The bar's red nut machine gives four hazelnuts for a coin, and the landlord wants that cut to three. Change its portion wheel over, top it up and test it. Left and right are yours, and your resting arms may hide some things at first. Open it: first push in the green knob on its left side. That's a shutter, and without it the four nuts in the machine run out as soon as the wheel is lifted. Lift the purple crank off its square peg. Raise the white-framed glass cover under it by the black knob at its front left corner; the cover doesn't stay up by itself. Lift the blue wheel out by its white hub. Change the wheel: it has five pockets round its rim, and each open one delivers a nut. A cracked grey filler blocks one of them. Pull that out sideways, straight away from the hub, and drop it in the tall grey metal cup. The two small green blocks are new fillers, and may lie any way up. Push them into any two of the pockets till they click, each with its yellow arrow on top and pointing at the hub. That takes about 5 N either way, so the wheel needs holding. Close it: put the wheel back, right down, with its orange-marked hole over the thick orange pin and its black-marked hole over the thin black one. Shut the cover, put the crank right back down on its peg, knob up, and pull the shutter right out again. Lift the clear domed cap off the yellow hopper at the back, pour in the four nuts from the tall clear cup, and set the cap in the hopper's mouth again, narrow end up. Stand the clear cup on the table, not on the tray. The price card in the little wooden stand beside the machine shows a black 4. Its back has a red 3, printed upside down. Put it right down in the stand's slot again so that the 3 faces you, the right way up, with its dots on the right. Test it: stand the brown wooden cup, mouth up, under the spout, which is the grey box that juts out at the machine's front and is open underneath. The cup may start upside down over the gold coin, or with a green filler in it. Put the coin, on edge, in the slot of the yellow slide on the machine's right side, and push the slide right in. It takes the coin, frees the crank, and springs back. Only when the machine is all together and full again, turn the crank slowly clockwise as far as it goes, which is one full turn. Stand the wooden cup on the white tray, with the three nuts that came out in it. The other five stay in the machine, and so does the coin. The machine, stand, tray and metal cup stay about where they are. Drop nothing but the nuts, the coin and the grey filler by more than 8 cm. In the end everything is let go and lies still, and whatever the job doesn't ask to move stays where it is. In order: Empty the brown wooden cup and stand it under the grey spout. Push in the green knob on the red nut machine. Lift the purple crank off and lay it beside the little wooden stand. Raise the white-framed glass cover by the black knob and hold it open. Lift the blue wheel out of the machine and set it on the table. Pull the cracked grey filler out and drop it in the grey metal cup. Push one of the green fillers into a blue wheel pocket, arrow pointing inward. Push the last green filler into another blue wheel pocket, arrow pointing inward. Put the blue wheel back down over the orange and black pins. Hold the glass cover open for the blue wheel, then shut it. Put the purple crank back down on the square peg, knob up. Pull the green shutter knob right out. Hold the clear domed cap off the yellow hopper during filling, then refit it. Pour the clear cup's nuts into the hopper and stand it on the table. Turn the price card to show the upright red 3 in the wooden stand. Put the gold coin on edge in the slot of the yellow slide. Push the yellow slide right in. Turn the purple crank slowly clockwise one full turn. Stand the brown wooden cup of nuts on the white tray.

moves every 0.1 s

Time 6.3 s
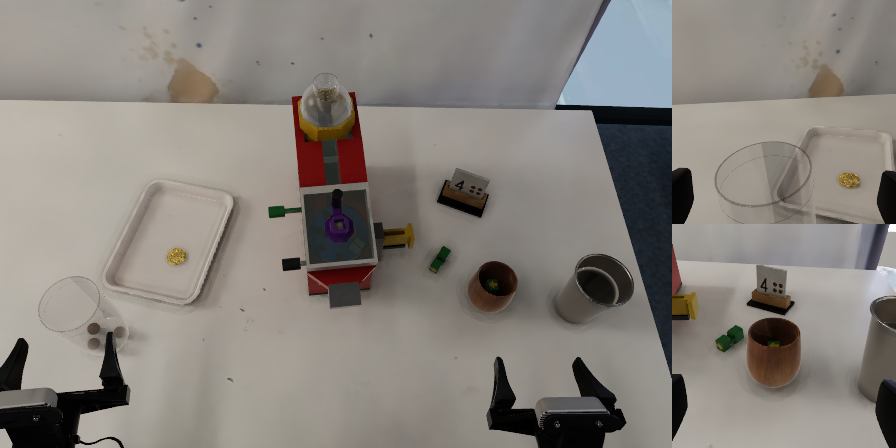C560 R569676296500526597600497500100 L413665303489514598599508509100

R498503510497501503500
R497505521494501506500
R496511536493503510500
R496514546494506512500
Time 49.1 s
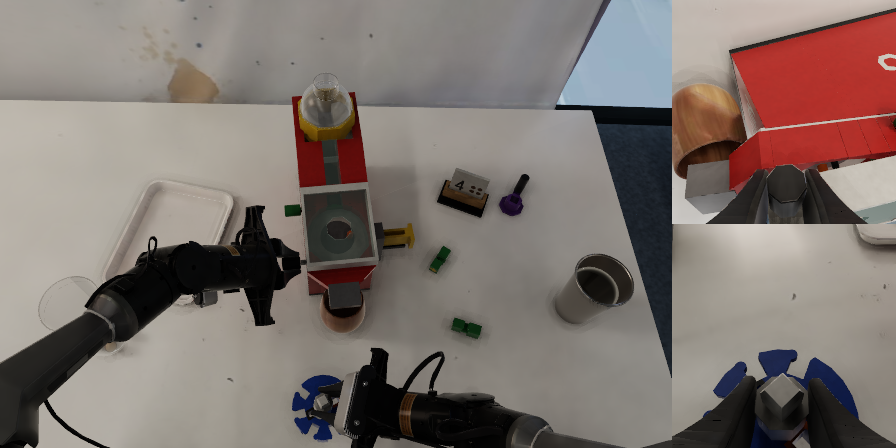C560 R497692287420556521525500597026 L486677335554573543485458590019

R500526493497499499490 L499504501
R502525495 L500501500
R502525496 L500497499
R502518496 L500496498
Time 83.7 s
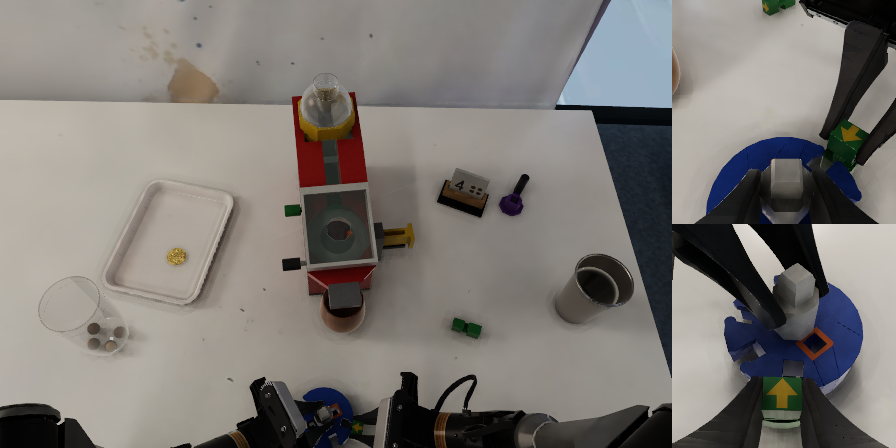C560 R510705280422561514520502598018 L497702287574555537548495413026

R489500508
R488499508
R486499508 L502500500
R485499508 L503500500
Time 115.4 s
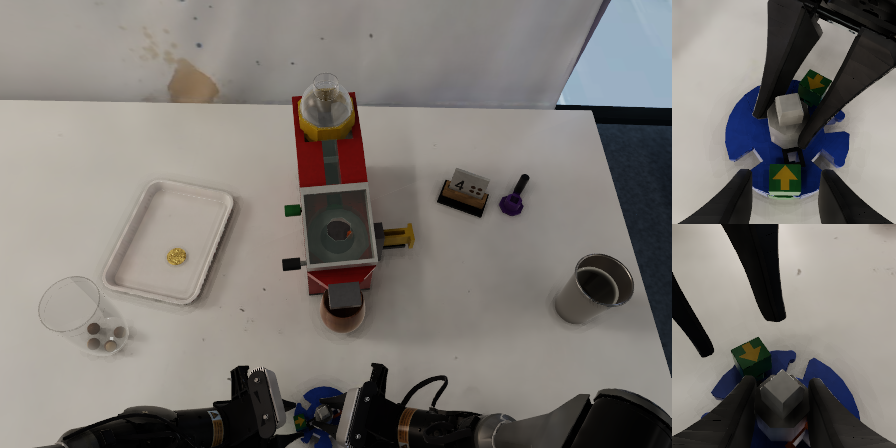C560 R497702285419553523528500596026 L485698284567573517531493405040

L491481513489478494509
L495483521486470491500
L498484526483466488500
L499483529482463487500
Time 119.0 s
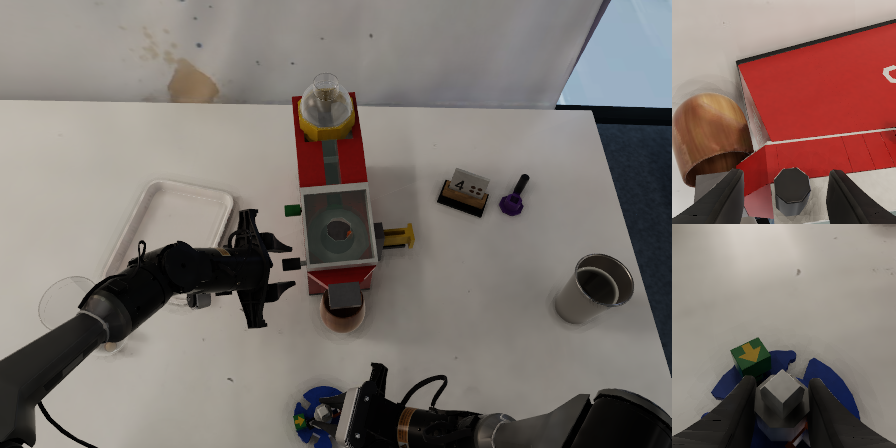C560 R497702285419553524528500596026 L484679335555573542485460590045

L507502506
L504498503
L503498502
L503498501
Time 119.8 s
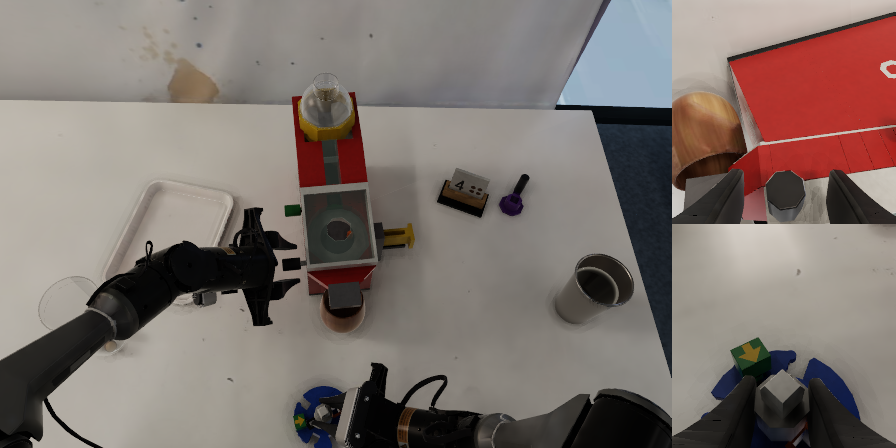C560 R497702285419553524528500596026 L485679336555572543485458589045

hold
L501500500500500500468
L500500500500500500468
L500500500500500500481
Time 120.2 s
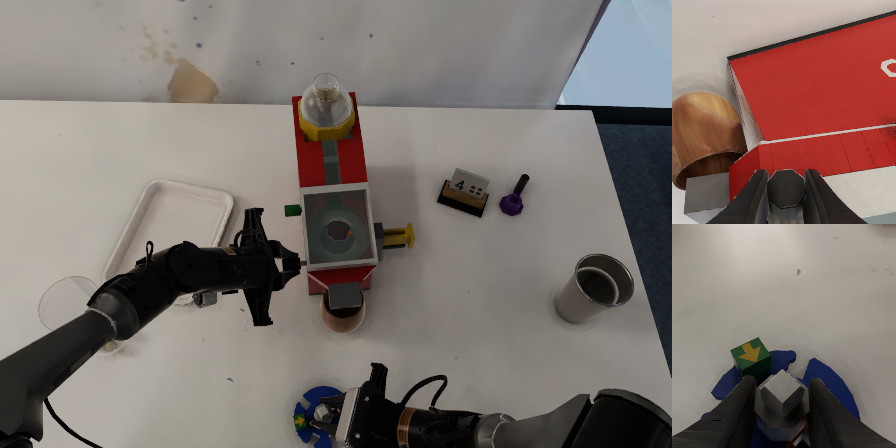C560 R497702285419553524528500596026 L485679336555571543485458589019

L500500500500500500495
L500500500500500500495
L500500500500500500495
R500486500 L500492498500500500505
R500472501 L500485496
R498459510503501504490 L501473495
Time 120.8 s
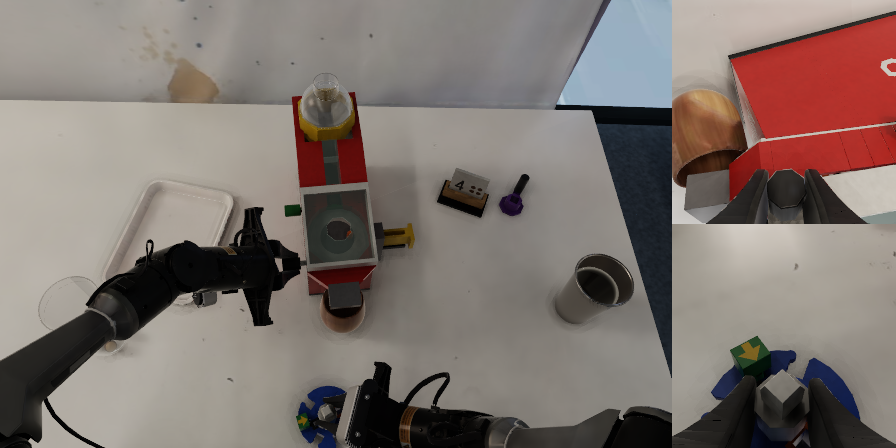C560 R498699285421556524529500596026 L485678336555572542485459590019

R493448519507502510490 L501463494
R494438533512505514490 L500457497
R498430542515507516490 L499455501
R507432550515510514490 L498454507
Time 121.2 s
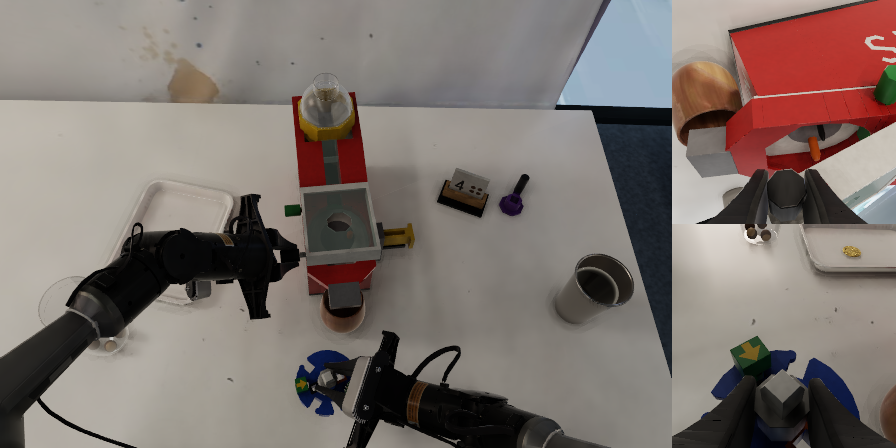C560 R499683296418546536536492593026 L485667334555573541485461591019

R515436554515512511490 L498454511503500500500
R526450556512514506490 L497456517504500500500
R533460558509516503490 L497457521505500500500
R534471554506515502490 L496463525504500500500
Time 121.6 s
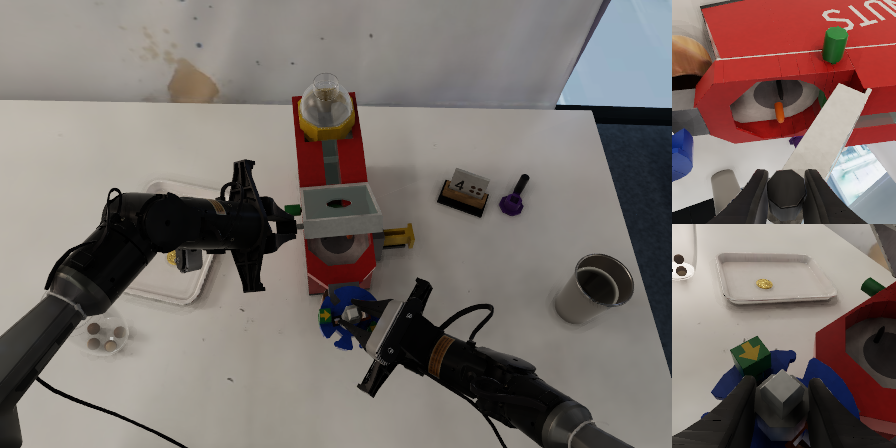C560 R509671315426539554553483583026 L485653339555572542485459590019

R532476549505513501490 L496469527
R517479541504509502490 L497476526
R505482536503506502490 L497482524
R486482535503503503490 L498491515
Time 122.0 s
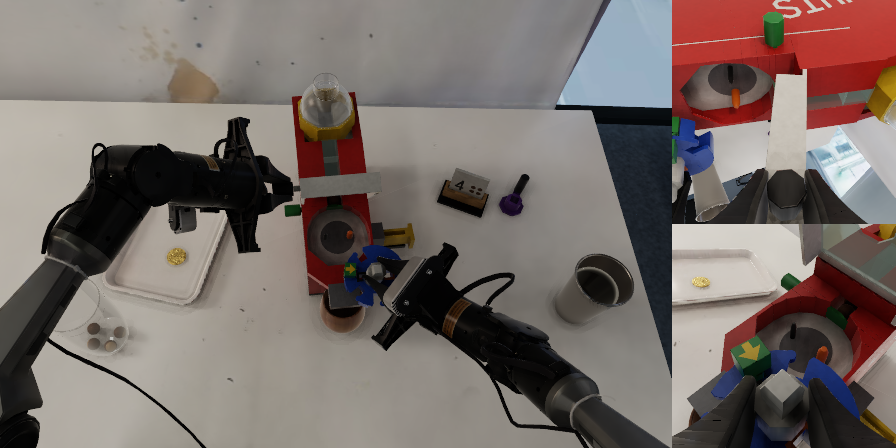C560 R515668329434539564562481576026 L484645348555571544485456589019

R473480537503501503490 L499498507
R467480536503500504490
R465481533503499504490
R470486527503498504490
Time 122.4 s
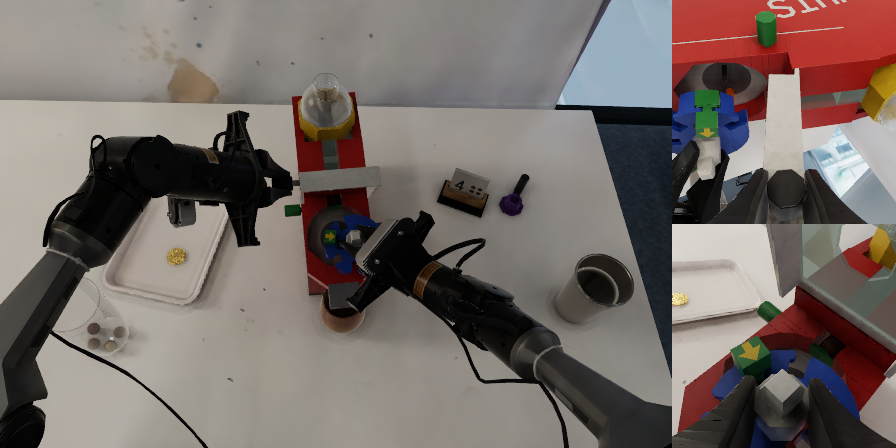C560 R508667340436540565564481575026 L484644349555571544485457589019

R475490522503498504490
R483490513503498503490
R489488506503498503490
R493487502503498504490
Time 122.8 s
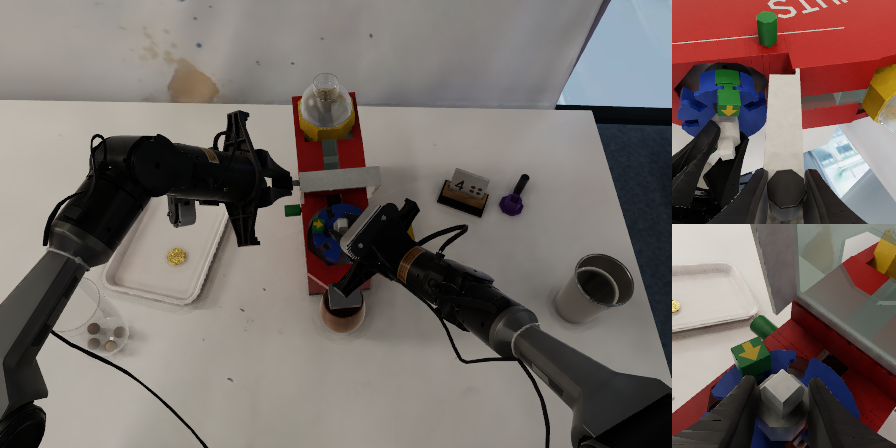C560 R504668346436540565564481575026 L484644349555571543485457589019

R494487500503498504490
R494487500503498504490
R493487500503498504490
R494488500503498504490
R495489500502499503490
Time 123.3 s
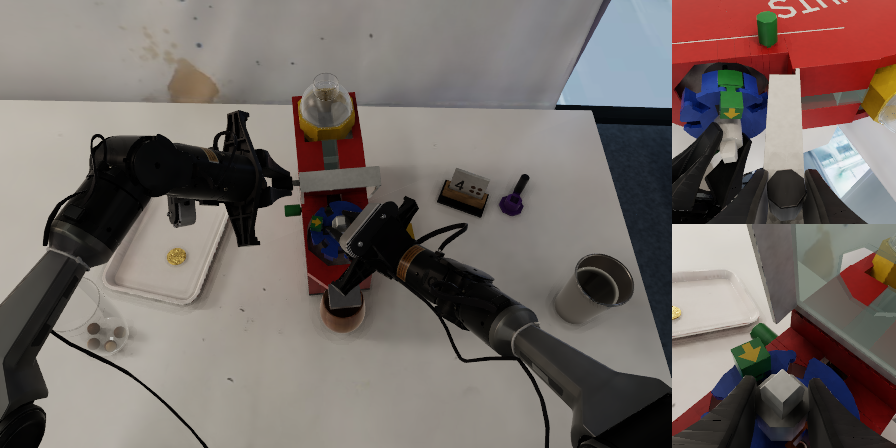C560 R503666346434538565564481575026 L484644349555571543485457589019

R497493499
R498496499
R499497499
R500497499
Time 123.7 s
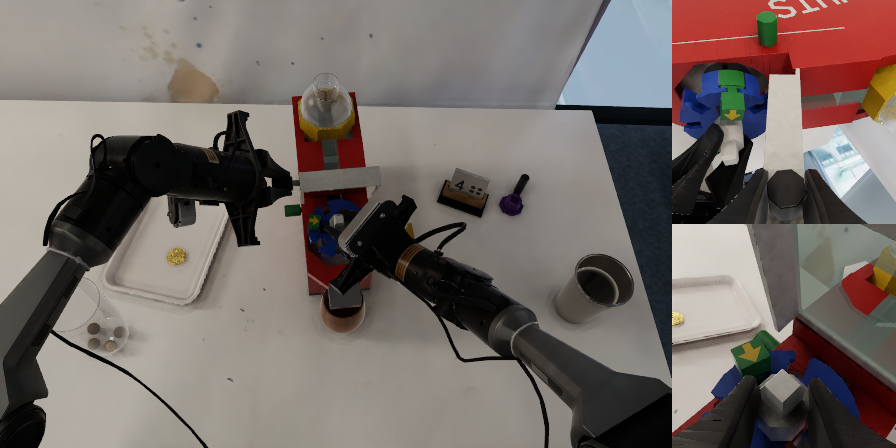C560 R502665346434537565564481575026 L484644349555571543485457589019

R500498499
hold
hold
hold
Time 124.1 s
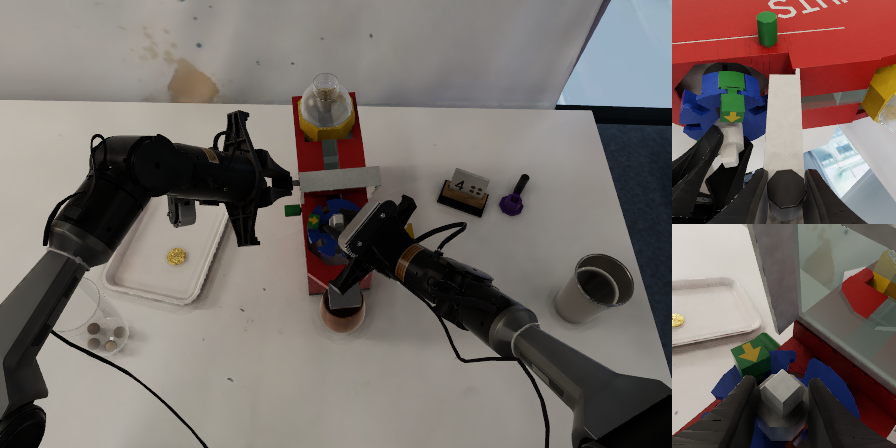C560 R502665346434536565563481575026 L484644349555571543485457589019

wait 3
R501505502
R502510503500499501490
R502510503
R501510501
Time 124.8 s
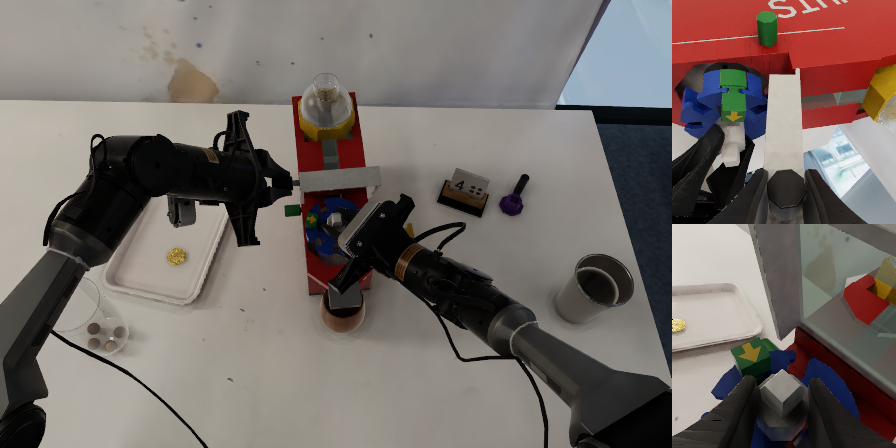C560 R501665346432534565563481576026 L484644349555571543485457589019

R503510501
R503509500
R503509500
R502508500
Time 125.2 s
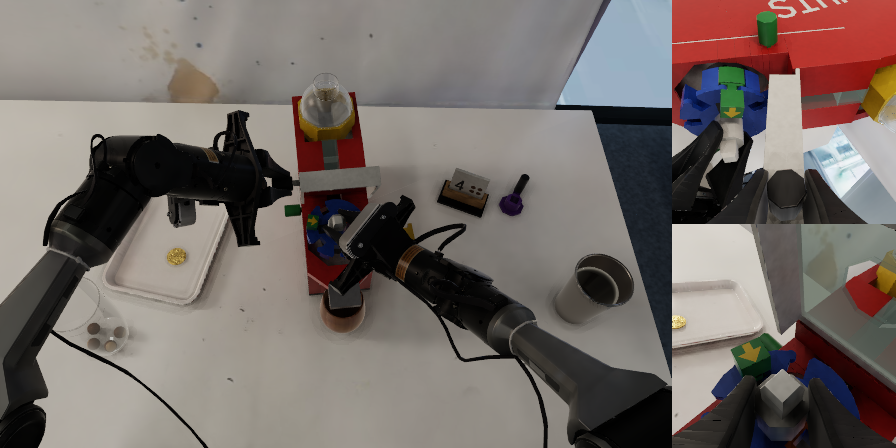C560 R502666346432535565563481576026 L484644349555571543485457589019

R501505500
R501502500
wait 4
R499500501
R498501502
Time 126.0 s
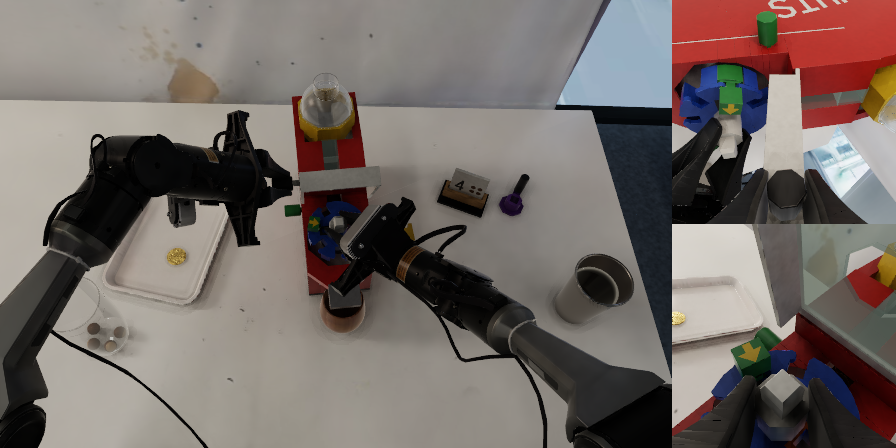C560 R502667346432535565563482576026 L484644349555571543485457589019

R499502503
R501502503
R502502502
R502504501
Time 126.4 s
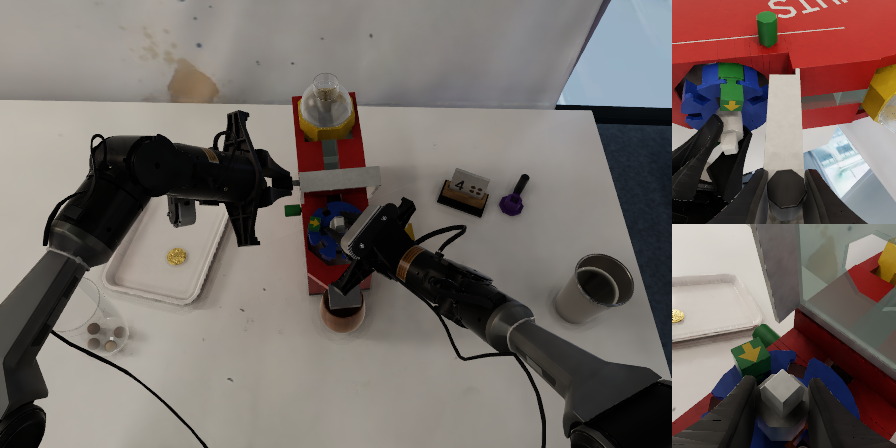C560 R502668347432536564563482576026 L484644349555571543485457589019

R500505499
R498506498
R497506500
R495506500
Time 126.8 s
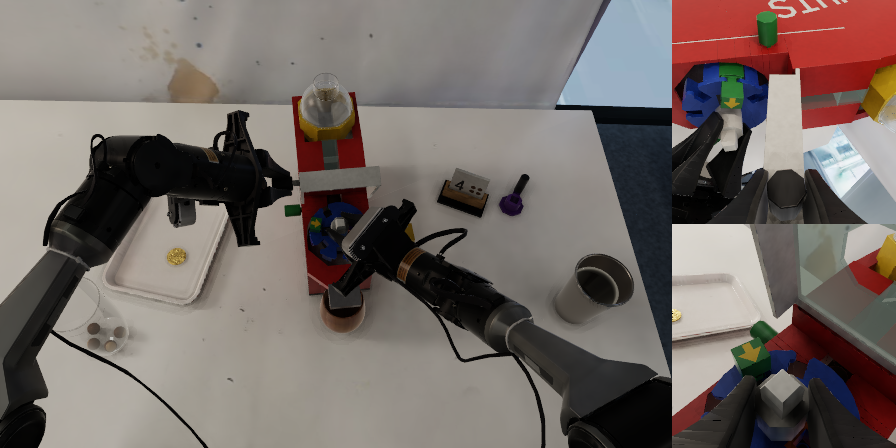C560 R503669347433535565563482575026 L484644349555571543485457589019

R496506502
R497505503
R498504503
R500503503
